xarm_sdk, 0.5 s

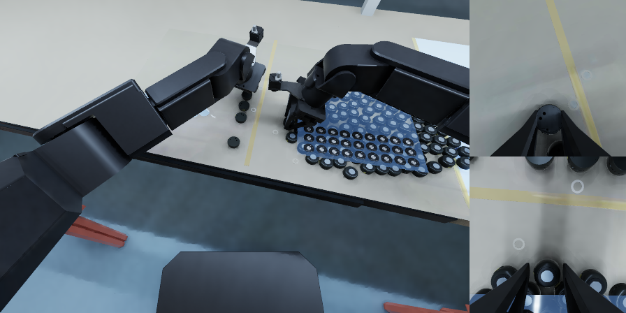R 556 -115 12, 7 33 -94, 99 -16 1, 38. L 685 -18 17, 50 -28 -82, -48 -88 0, 25. Base. Camera 217 24 422, 50 0 -87, 0 -100 0
right.set_servo_cartesian([556.3, -114.8, 12.2, 179.1, -19.7, 81.4])
right.set_gripper_position(320)
left.set_servo_cartesian([684.9, -17.6, 16.7, -180.0, -35.2, -28.9])
left.set_gripper_position(209)
base.move(0.0, 0.0, 0.0)

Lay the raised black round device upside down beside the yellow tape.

right.set_servo_cartesian([556.1, -114.1, 12.0, 179.1, -19.7, 81.4])
right.set_gripper_position(118)
left.set_servo_cartesian([684.1, -19.5, 16.5, -180.1, -35.2, -29.0])
left.set_gripper_position(337)
